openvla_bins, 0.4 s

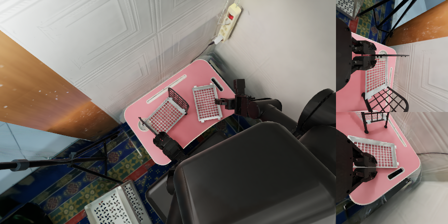R 293 -66 1167, -31 -17 94, 95 -10 29, 2. L -50 129 1042, -54 -37 75, 69 -71 16, 5. Camera 1153, -1 -23 -97

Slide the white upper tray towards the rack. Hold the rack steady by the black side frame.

129 129 129 128 127 130 0 128 128 128 128 128 128 0
